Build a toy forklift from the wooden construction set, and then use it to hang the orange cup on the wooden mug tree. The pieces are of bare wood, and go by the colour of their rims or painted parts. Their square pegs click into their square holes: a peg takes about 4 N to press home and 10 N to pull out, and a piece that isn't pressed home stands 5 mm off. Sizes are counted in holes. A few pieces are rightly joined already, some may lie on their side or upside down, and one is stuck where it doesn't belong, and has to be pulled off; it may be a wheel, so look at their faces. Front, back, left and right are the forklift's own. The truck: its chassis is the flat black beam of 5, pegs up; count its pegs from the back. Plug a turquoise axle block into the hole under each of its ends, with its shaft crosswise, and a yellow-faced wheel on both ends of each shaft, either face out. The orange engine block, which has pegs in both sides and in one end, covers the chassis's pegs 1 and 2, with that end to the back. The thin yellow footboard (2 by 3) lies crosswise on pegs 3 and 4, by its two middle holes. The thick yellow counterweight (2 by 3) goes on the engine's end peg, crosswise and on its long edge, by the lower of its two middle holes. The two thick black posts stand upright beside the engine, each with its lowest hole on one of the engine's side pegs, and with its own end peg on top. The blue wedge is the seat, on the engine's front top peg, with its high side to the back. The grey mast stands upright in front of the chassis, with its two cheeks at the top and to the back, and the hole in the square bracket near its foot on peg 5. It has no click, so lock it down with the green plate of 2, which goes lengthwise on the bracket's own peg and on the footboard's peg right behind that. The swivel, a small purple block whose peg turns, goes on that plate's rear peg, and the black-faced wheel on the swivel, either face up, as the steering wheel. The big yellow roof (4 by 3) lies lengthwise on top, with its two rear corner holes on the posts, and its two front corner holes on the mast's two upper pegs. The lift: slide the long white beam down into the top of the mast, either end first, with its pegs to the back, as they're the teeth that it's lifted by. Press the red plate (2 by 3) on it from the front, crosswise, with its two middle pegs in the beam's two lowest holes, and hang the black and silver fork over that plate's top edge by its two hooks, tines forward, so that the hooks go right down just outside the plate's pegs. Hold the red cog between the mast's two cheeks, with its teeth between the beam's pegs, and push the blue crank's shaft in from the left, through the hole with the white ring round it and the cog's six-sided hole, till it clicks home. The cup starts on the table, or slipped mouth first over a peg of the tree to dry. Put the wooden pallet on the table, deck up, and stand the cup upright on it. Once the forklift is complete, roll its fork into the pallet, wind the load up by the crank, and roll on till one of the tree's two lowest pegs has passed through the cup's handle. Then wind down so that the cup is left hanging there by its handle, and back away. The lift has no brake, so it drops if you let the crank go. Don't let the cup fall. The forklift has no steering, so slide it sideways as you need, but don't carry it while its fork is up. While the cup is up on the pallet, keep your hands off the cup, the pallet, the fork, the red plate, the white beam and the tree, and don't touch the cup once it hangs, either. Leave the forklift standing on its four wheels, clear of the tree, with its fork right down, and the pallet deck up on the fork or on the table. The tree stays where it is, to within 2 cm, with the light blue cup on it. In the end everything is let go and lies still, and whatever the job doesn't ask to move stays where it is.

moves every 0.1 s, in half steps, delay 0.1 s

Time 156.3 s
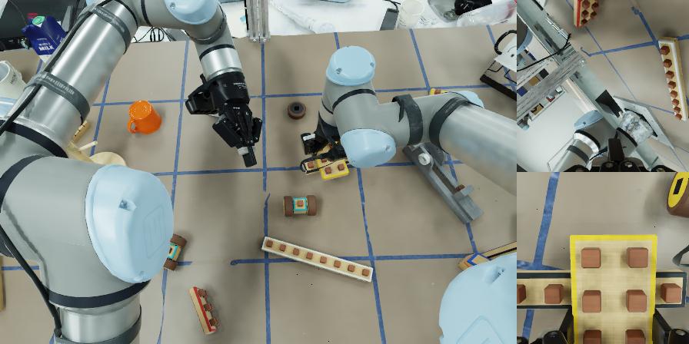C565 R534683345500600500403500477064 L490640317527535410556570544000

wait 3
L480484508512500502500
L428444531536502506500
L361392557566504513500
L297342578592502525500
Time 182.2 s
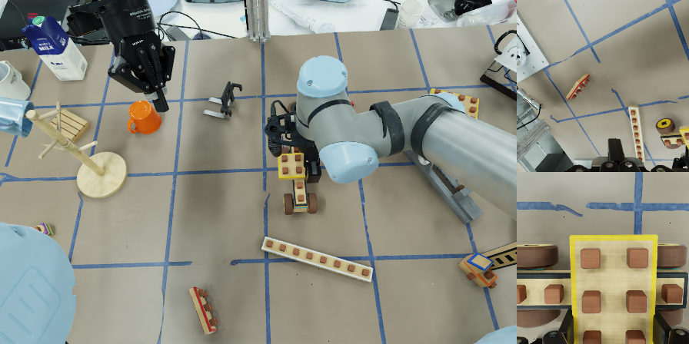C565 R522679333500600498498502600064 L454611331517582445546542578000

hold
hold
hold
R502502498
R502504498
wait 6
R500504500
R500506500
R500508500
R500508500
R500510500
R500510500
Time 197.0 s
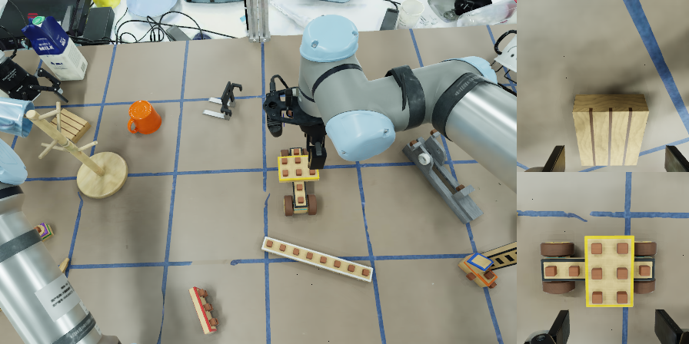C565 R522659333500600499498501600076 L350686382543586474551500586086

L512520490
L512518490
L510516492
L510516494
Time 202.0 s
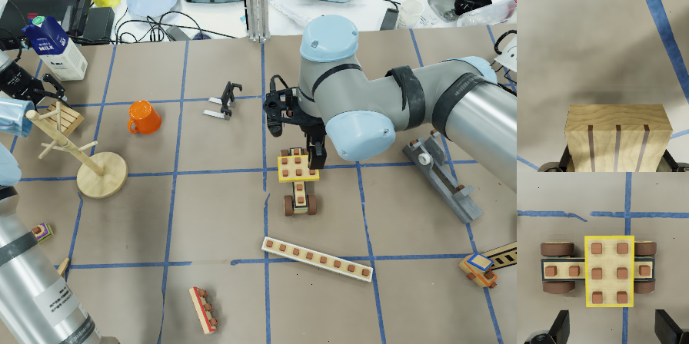C565 R522659333500600499498501600076 L354685379543587474551500586069

L502506498
L502504498
hold
hold
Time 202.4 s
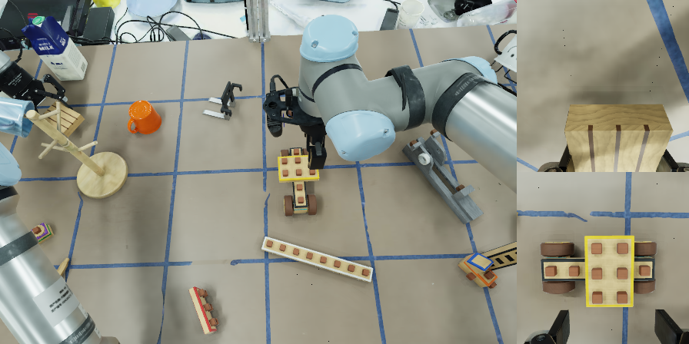C565 R522659333500600499498501600076 L355686379543586474551500586069

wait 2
R500470500
R500440500
R500410500
R500390500
R500410500
R500436500
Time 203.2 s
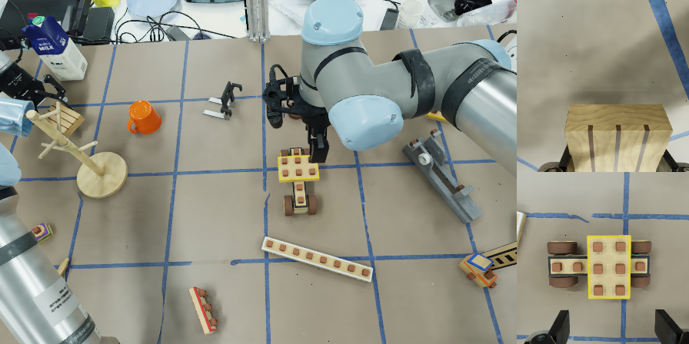C565 R522651333500600498498502600076 L355686379543586474551500586069

R500462500
R500480500
R500492500
hold
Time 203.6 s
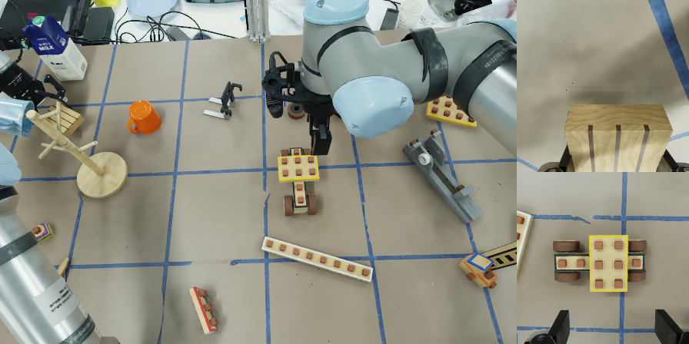C565 R522644333500600498498502600076 L355686379543586474551500586069

R500504500
R500506500
R500508500
R500506500
R500506500
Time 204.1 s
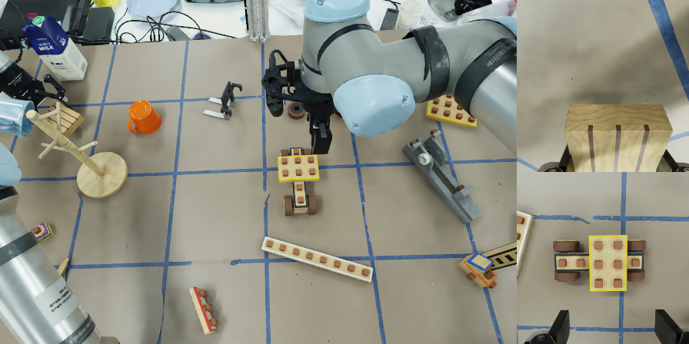C565 R522644333500600499498501600076 L355686379543586474551500586069

R500504500
hold
hold
hold
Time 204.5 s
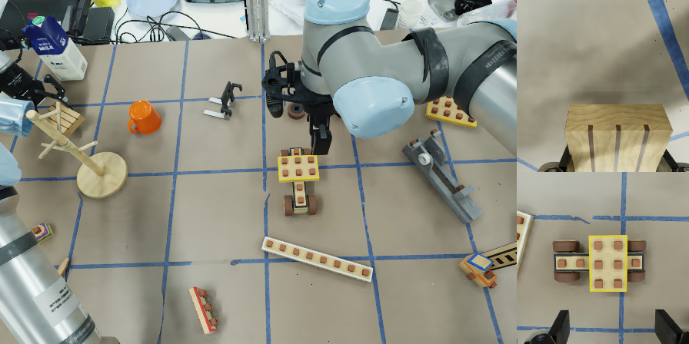C565 R522644333500600499498501600076 L355686379543586474551500586069

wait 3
L504496502500498502490
L512480508500494506490
L526458516502488512490
L546426524504482518490
L564394531506472524490
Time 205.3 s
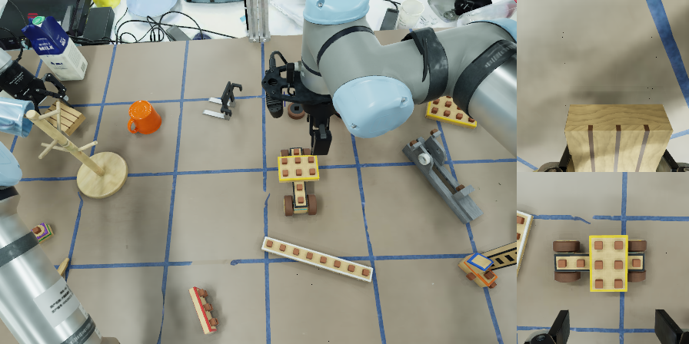C565 R522644333500600498498502600076 L356685380542587475549501587069

L586366537510464530490
L604342537514456532490
L622320535518450534490
L638304527522444532490
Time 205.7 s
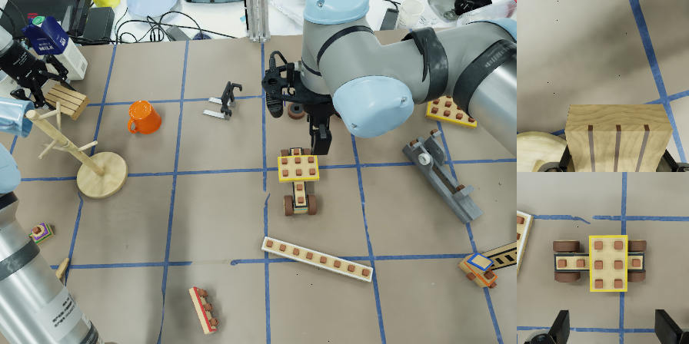C565 R522644333500600498498502600076 L365670384535592483537503593069

L650294516526440530490
L618338509520452520490
L624336499524450516490
L628334489526450512490
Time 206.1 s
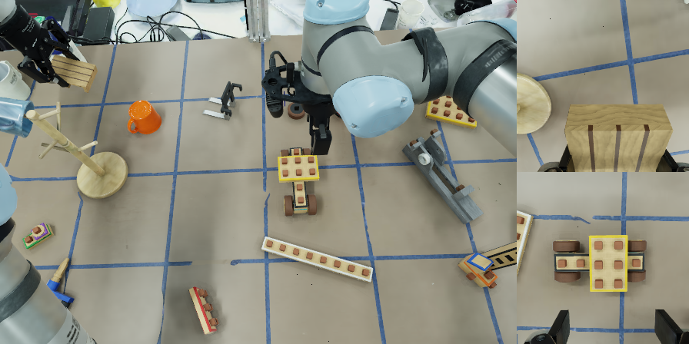C565 R522644333500600498498502600076 L382648387525597499515497599069

L638324479530446510490
L644318469532444506490
L642324461532446502490
L632338455530450498490
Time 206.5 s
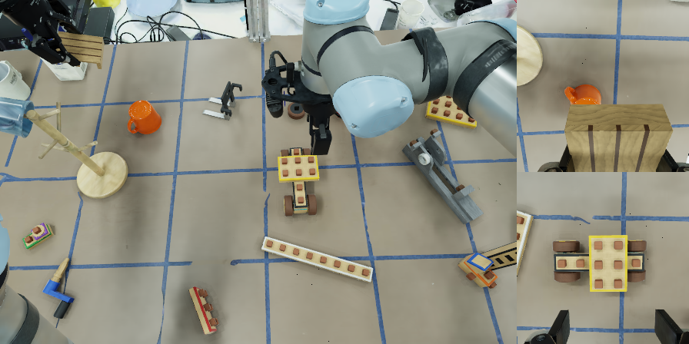C565 R522644333500600499498501600076 L397628385519597515493486599069

L616358453528456496490
L594384457524464496490
L568416465518474496490
L544444478512484498490
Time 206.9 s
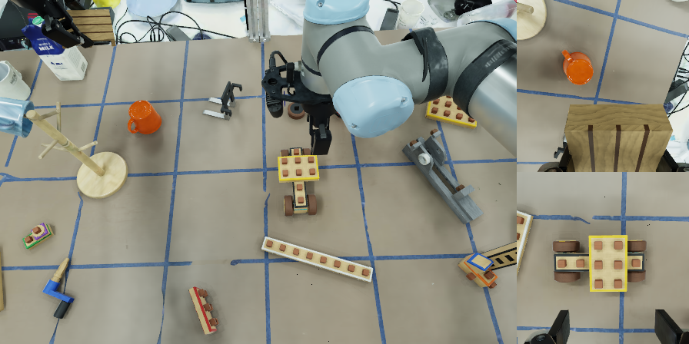C565 R522644333500600499498501600076 L412611380516594529475475593069

L524468486506490498490
L512482492504494498490
L506490494
L502494496
